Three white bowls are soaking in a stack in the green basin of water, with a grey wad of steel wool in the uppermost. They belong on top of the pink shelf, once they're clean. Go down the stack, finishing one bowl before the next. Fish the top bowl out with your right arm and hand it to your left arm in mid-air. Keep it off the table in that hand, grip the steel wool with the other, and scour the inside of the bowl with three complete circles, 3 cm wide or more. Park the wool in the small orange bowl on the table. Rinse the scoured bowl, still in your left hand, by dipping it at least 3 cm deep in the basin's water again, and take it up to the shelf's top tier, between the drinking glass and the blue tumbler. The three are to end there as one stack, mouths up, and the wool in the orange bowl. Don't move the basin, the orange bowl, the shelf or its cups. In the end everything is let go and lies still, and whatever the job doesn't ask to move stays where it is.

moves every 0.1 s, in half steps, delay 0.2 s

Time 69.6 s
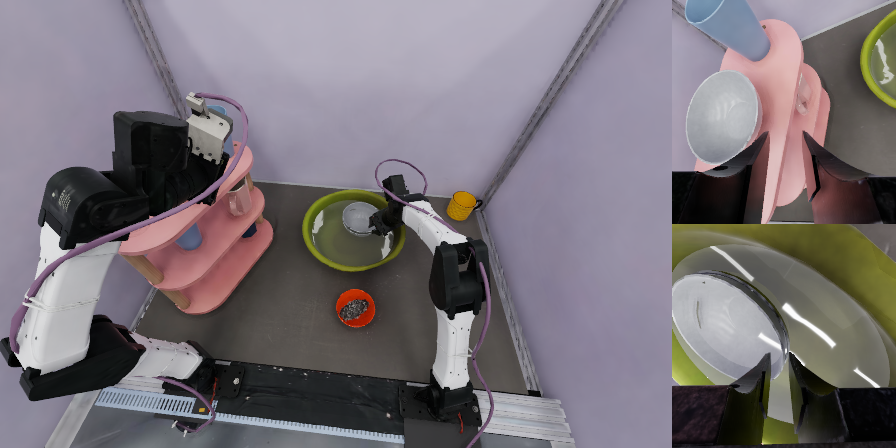C552 R540689391495589545544542421017 L441597354505543590589538477030

R498522500
R498518498
R498514498
R498514498
R498514496
R498514496
R498514496
R498514498
R498514498
R498514498
R500514498
R500514496
R500510498
R498506498
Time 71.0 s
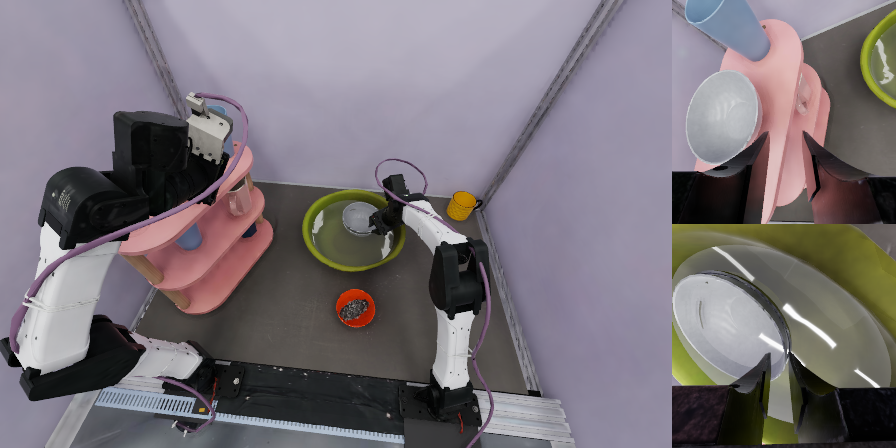C552 R540690391495589545544542421017 L441597354505543590589538477030

hold
hold
hold
hold
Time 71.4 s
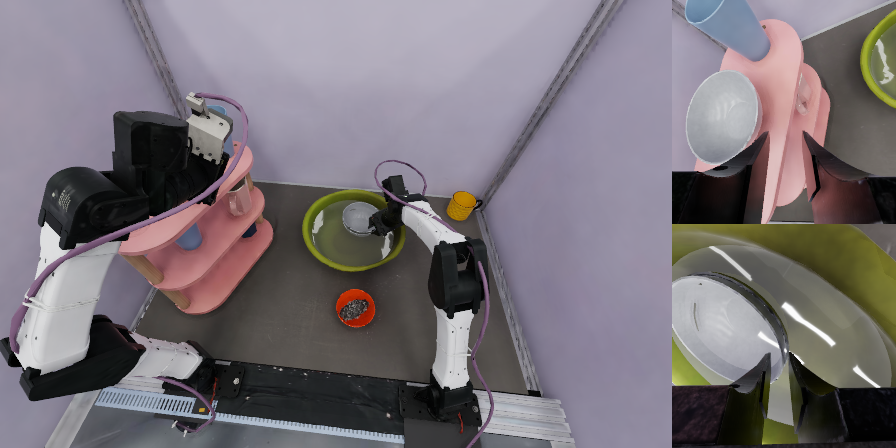C552 R540691391495590544544542421017 L441597354505543590589538477030

R500498498500500500483
R502500498500500500483
R502500498500500500491
hold
hold
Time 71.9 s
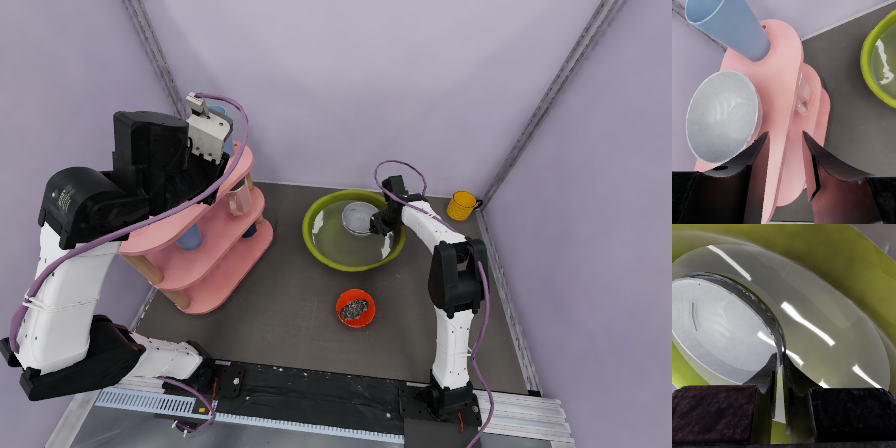C552 R540691390495590543544541420004 L441597354505543590589538477030

hold
R498484504 L513510494500508502500
R497470508 L529520489502514504500
R499450506 L548534481503522506500
R499430506 L562532477508528503500
R501424508 L558524482512526501500
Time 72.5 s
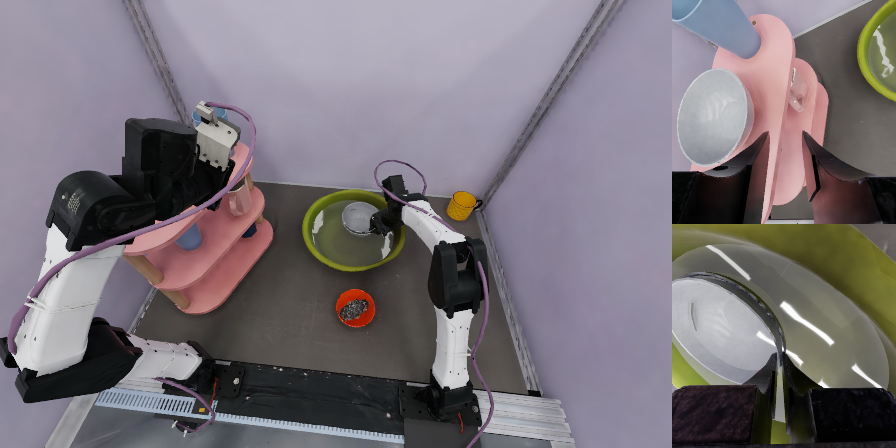C552 R540691390495591542544540420004 L444602353508546589587541471030

R498412504508498501496 L559522484514526500500
R500408500508496501496 L563522485514526500500
R499410494506494501496 L559518488514526500500
R496414478512484501496 L561522487512526501500
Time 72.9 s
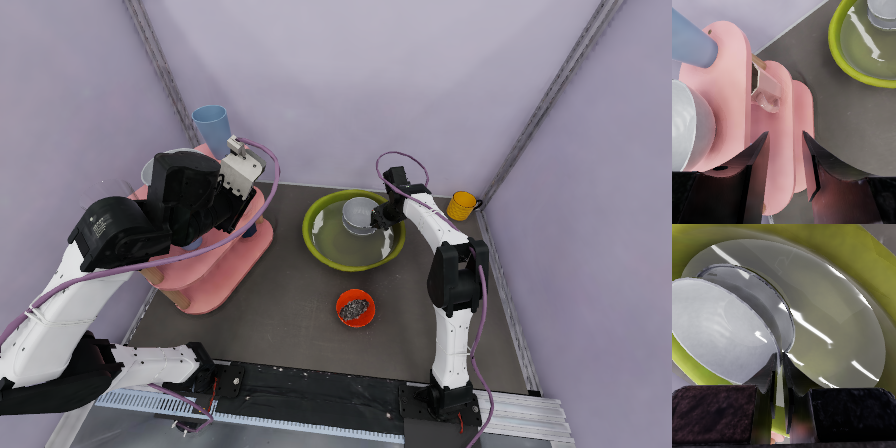C552 R540683390495591541544539419004 L454610347521546586579544457030

R490424461516474500496 L563522487512528501500
R489434453516470500496 L561520487512526499500
R488426447522466502496 L565522483510530499500
R485416455530462503496 L570524482510534499500
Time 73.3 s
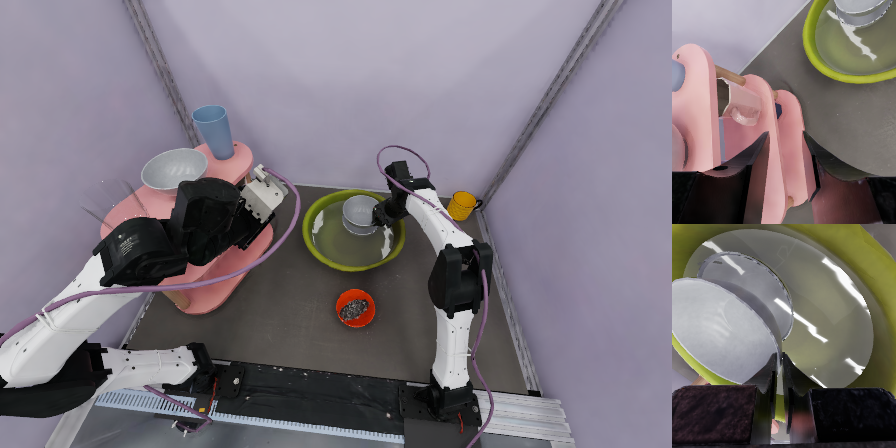C552 R541679386495592539549537421004 L463617344532546583569549447030

R484422464532464502496 L563518483510530499500
R480426464534460502496 L568522480508534499500
R476430464535458504496 L572524478508536499500
R475438471533462504496 L562520481508532497500
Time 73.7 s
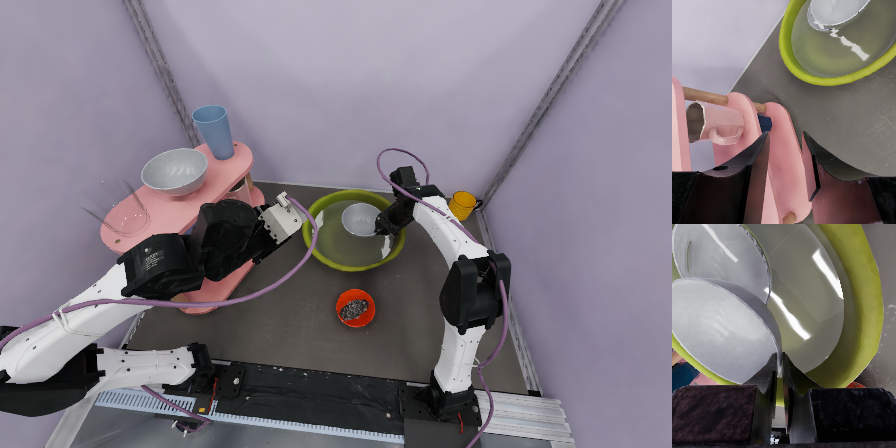C552 R541675377490591540561538430004 L471625340542546578558553438030

R474436465533460504496 L568524478508536499500
R472434463535456504496 L572522476508538499500
R475440471533462506496 L564514479508534497500
R474438463533458506496 L568520476508536499500
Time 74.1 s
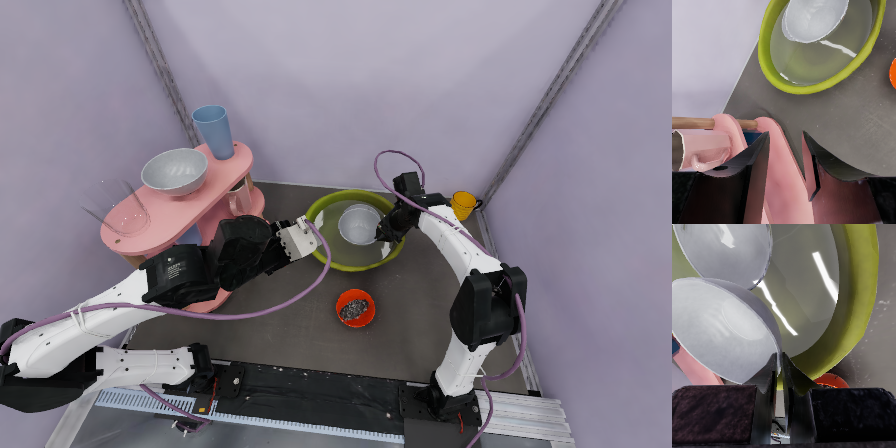C552 R540673369484589543572540443004 L480632337552547571545556430030

R474438461535456506496 L574524476508540499500
R474444469531462507496 L564522481506534499500
R472442461531458507496 L572528478504538502500
R469442457533456506496 L578532475504540504500
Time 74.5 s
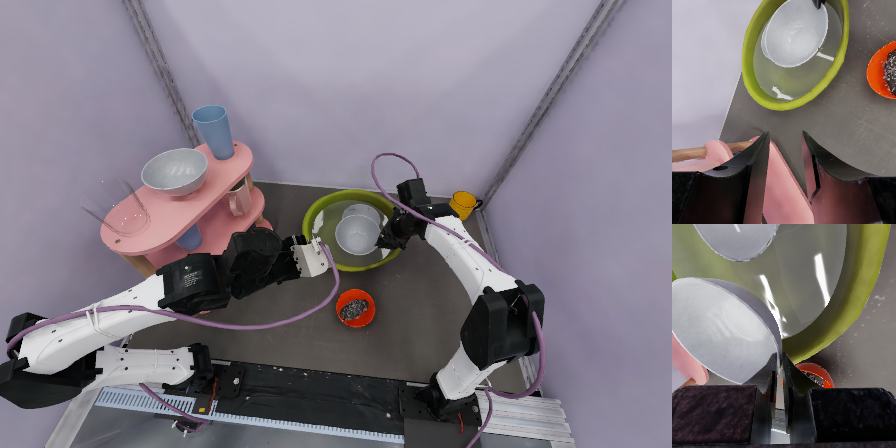C552 R538670361477586545580543459004 L488637333563547562530559425030

R474450463529462507496 L568528478504534502500
R473450455529458507496 L572534474504538504500
R473448459529458507496 L570532476504538502500
R474456463527462507496 L562524479504534500500
